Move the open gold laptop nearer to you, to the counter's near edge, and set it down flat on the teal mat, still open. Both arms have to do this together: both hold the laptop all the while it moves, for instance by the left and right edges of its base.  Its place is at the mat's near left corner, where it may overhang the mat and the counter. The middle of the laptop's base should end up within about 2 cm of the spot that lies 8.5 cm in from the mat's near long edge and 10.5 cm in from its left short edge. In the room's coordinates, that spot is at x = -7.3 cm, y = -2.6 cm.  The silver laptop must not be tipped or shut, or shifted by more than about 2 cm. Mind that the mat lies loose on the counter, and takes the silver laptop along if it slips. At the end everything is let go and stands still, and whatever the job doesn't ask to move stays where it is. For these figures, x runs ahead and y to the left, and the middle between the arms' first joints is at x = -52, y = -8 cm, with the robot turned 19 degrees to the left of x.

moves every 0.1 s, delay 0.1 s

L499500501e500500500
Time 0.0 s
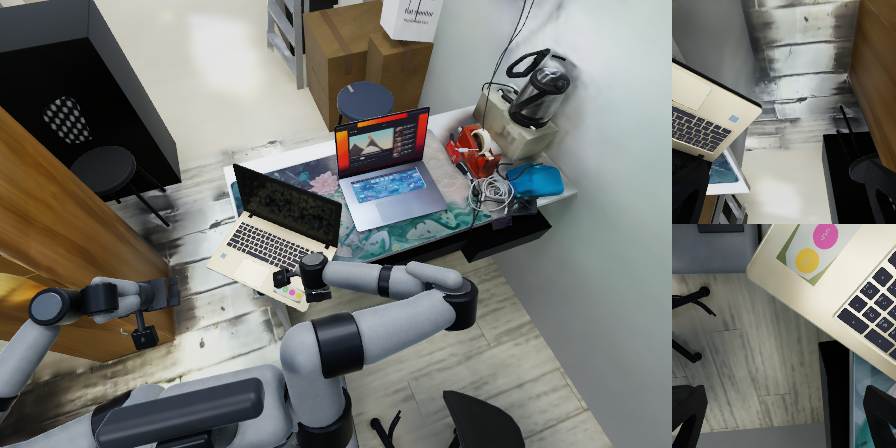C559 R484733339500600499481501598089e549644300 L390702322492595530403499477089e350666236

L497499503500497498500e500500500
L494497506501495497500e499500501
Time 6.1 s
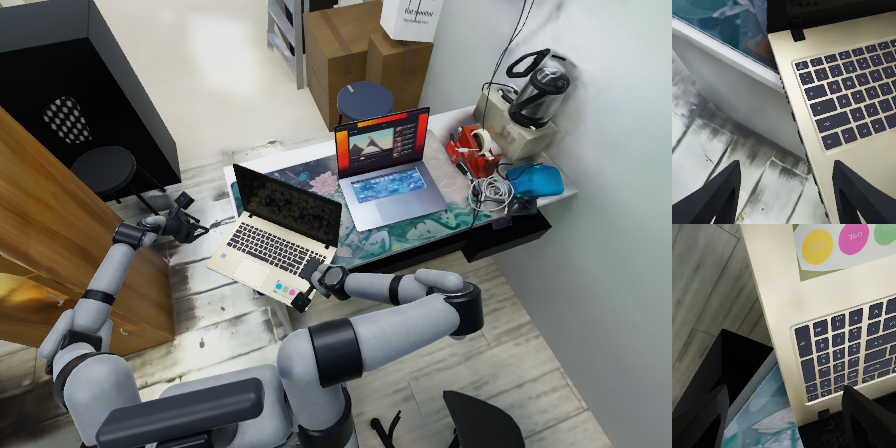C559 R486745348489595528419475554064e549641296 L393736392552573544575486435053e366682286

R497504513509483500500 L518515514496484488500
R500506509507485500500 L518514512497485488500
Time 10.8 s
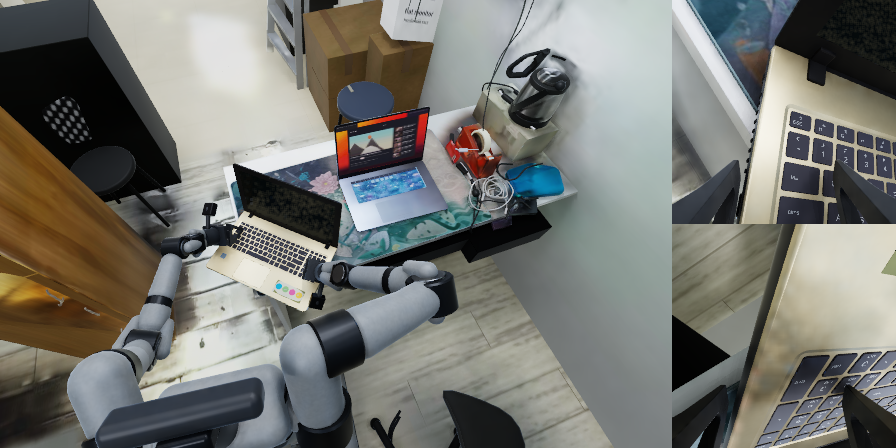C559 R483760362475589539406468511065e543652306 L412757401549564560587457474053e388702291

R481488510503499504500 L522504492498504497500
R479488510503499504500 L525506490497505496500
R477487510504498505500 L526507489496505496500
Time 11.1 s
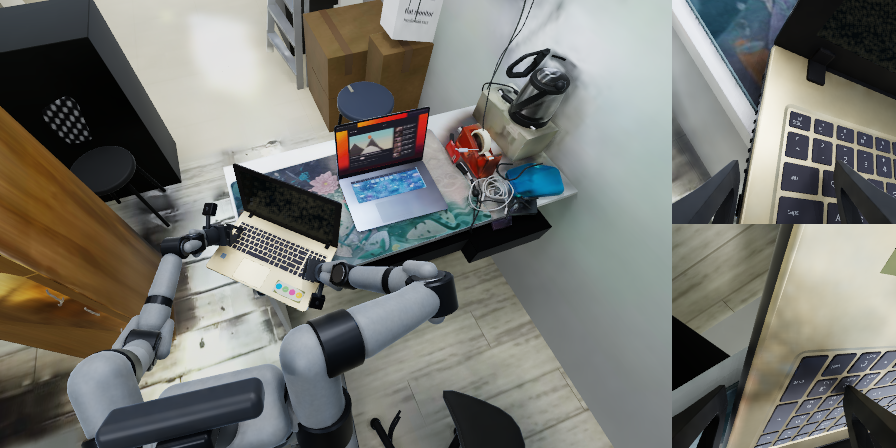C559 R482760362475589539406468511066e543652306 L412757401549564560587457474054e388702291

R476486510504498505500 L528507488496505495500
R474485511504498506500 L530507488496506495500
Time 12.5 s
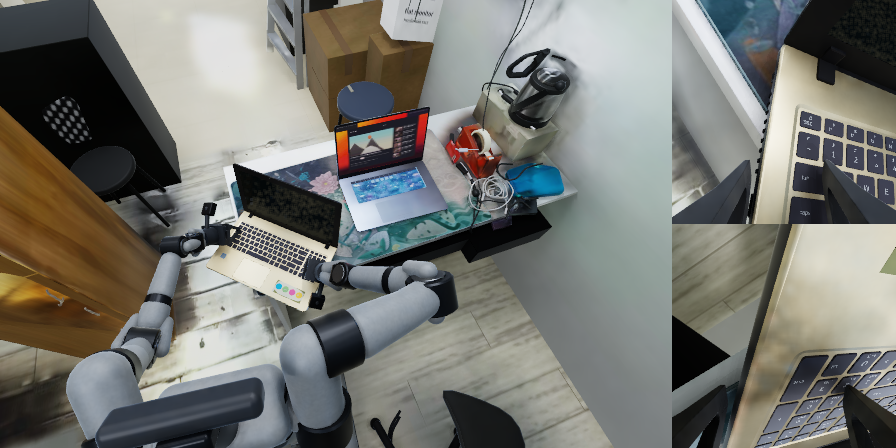C559 R482760362475589539406468511066e543652306 L411758401548565559587458475041e388701292

R472481513505497507500 L538507486496507492493
R472481513505497507500 L538508485496507491493
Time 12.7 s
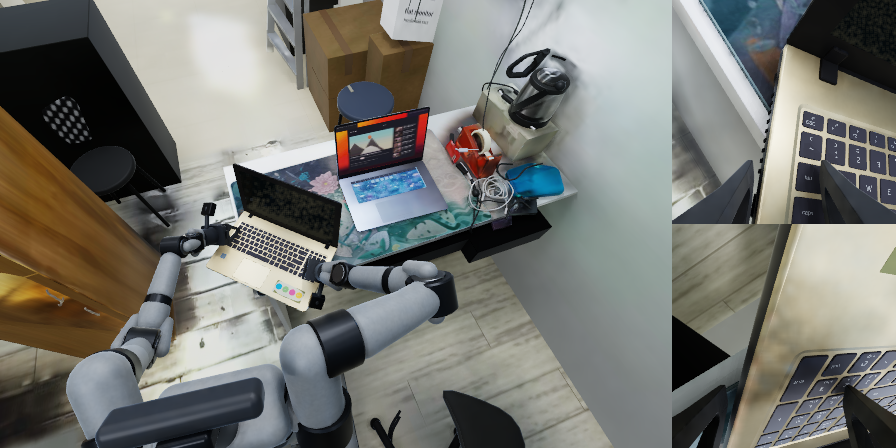C559 R482760362475589539406468511066e543652306 L410758401548565559587458475038e388701292

R472481513505497507500 L539508485496507491493
R472481513505497507500 L539508485496507491495
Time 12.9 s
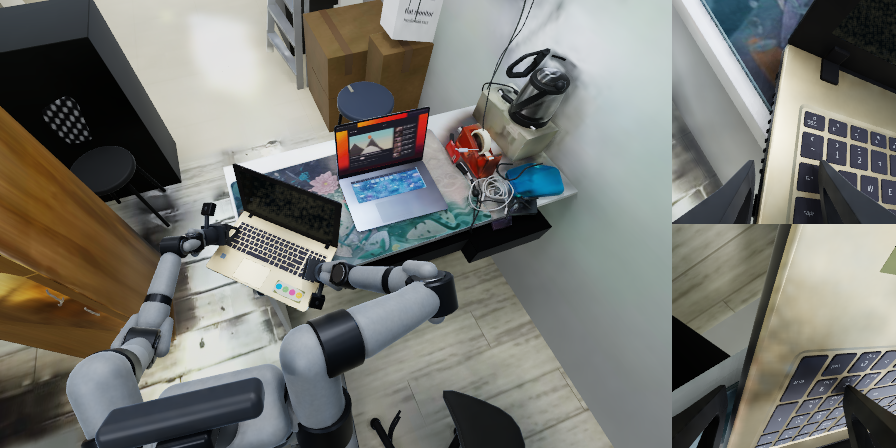C559 R482760362475589539406468511066e543652306 L410758401548565559587458475036e388701292

R466475514507497508500 L538496494498507491500
R461468515508497508500 L537484503500507491506
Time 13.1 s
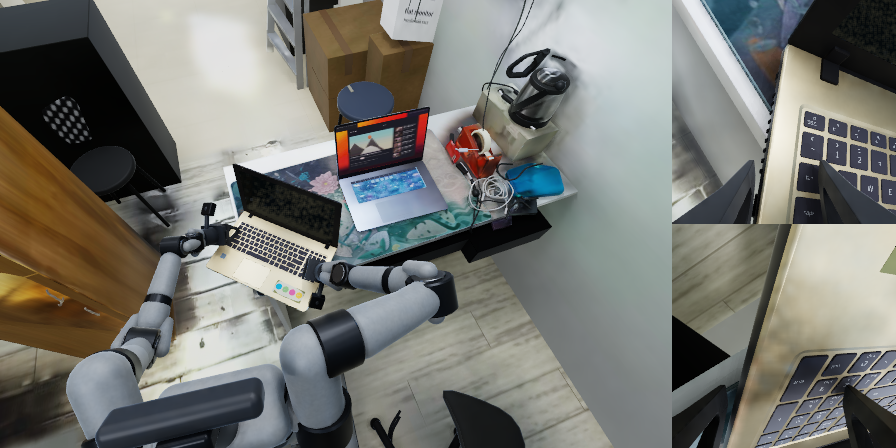C559 R482760362475589539406468511066e543652306 L410758401548565559587458475036e388700292

R461467515508497508500 L537483505501507491500
R460461518508496509500 L538474507503508491500
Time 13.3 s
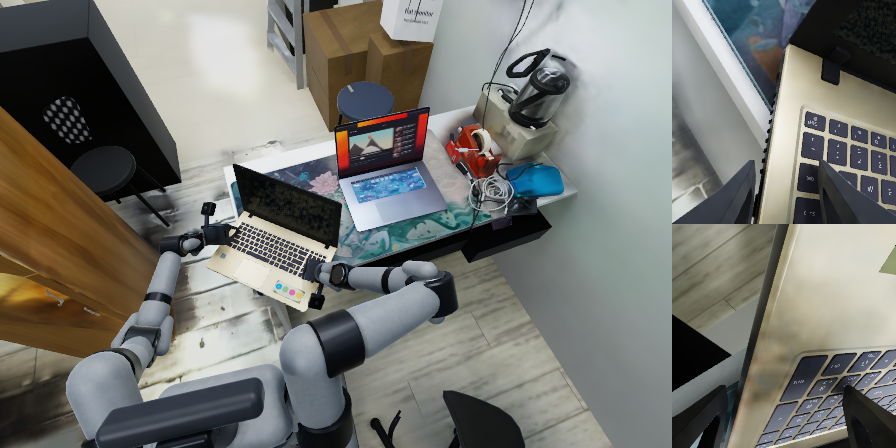C559 R482760361476589539406469512065e543652306 L410758401548566558587458476035e388700292

R461455522509496510500 L539465510505508491500
R465453523509496509500 L543465506505508490500
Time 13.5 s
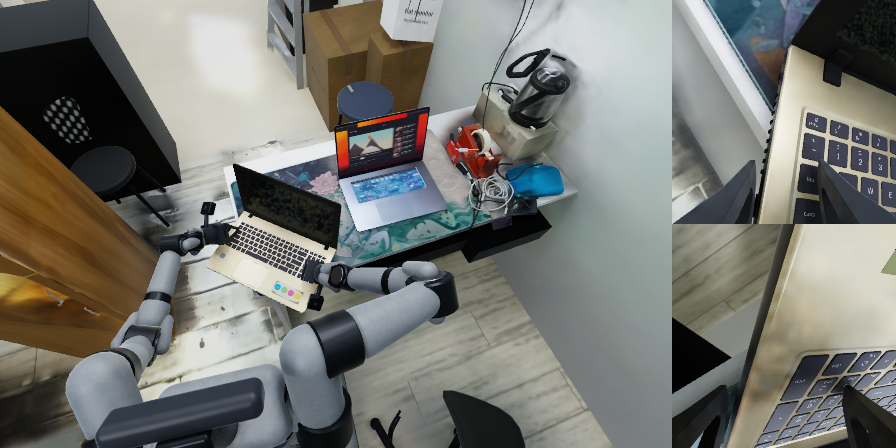C559 R482759361475589539406468513065e543651306 L410758402548566558587458476035e388700293

R468454520509496509500 L546464504505508490500
R474458516508495508505 L551471498503508490505
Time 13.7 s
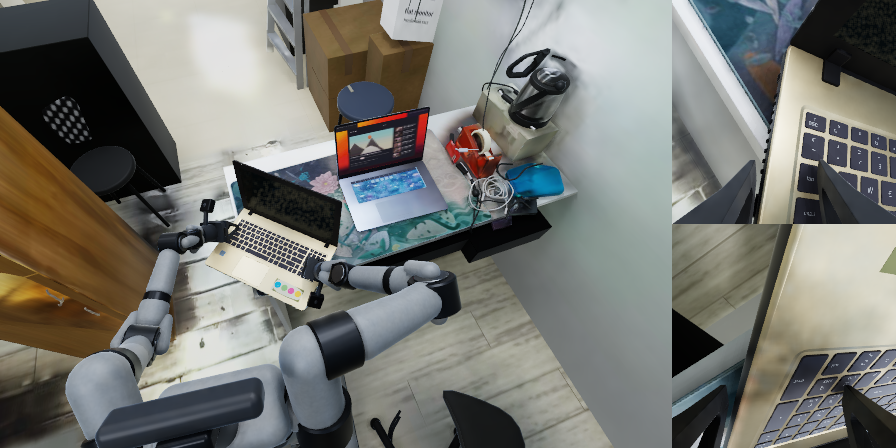C559 R483756362476588540406468513065e544649305 L411754403548564559587458474035e387699293

R477462513508495508500 L553477494501507491500
R480465512508495509500 L555483492501507491500
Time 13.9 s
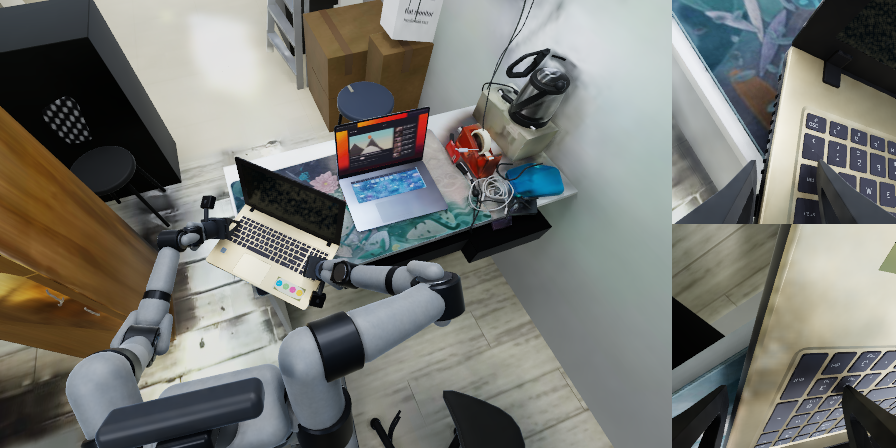C559 R485754361476588540406469513064e545647303 L413750403549564560587458474033e388700292

R480467512508495509500 L556485492502508491500
R477469515509495509505 L554485494502508491500
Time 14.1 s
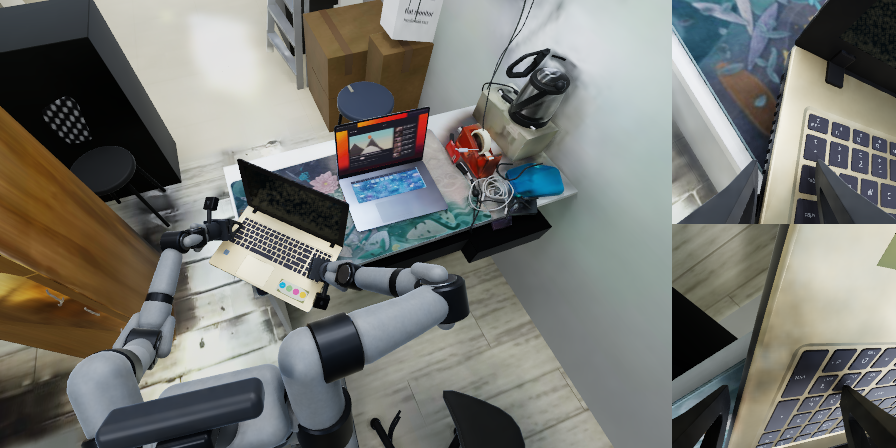C559 R488754360476588540406468513063e546646302 L416751401549564560587458474033e388702291

R473471517509495509500 L550486495502508491500
R466474518509494509500 L545489497502508491505
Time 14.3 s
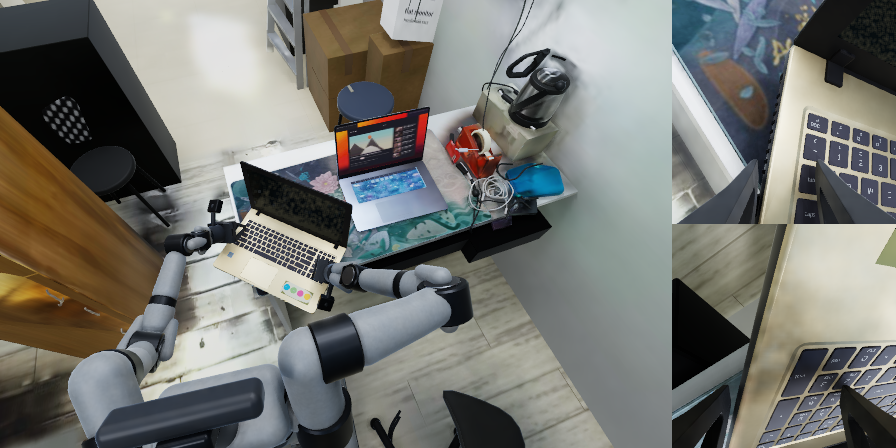C559 R490754359476589540406469513062e547645300 L418752400549564559587457475033e389703290

R464477520509495509500 L544489499502508491500
R463479520508495509500 L543492498502508491500
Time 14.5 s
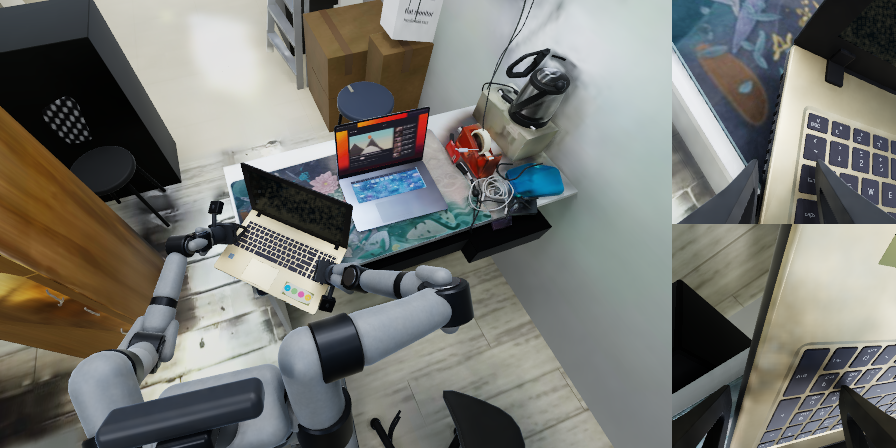C559 R491755358476588540406469513061e547646300 L418754400549564559587457475032e389704290

R462479520508495509500 L542493498502508491500
R462477519508495509500 L541493496501508491500
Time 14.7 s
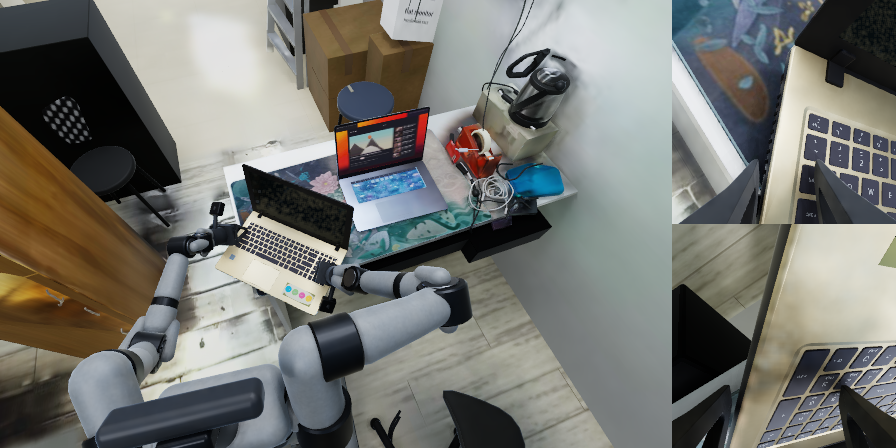C559 R491757358476589540406469513061e547647301 L419755399548565559587457475032e390704290

R463475519508495509500 L541492495500508491500
R463474519508495509500 L541489496501508492500
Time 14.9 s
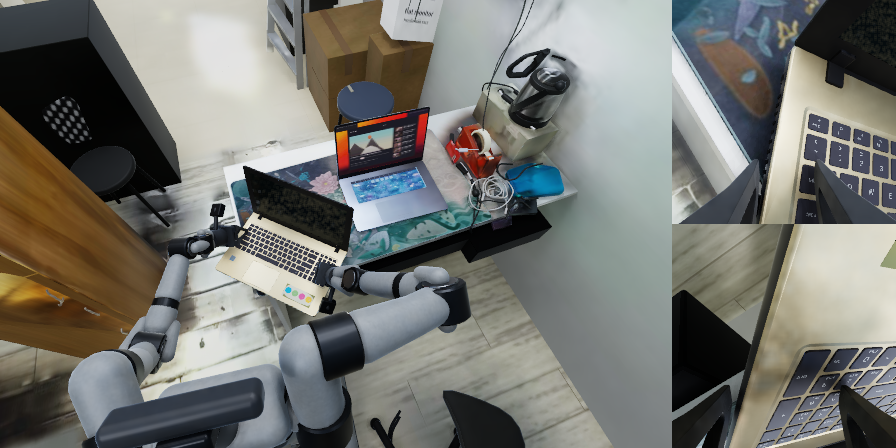C559 R491758358476589539406469513061e546647301 L419757399548565559587457476031e390704290

R463474519508495509500 L540489497501508492500
R463474519508495509500 L540489497501508492500
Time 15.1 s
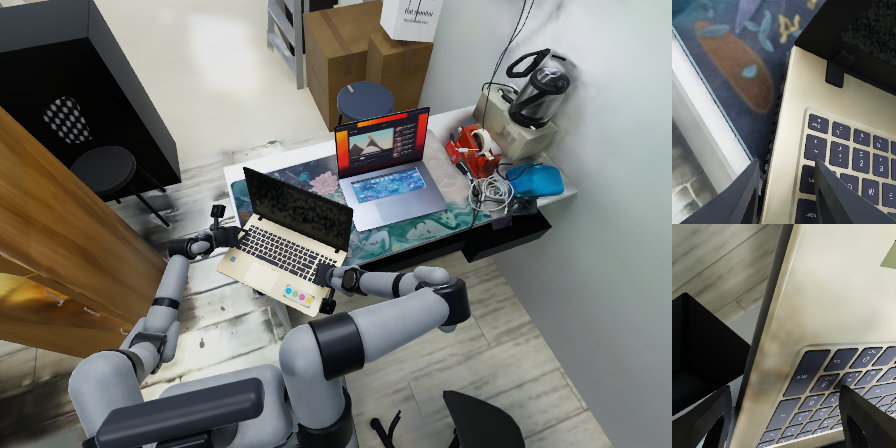C559 R491759357476589539406469513061e546648301 L419757398548566558587457476031e390704289

R463474519508495509500 L539490496501508491500
R463474519508495509500 L539491496501508491500
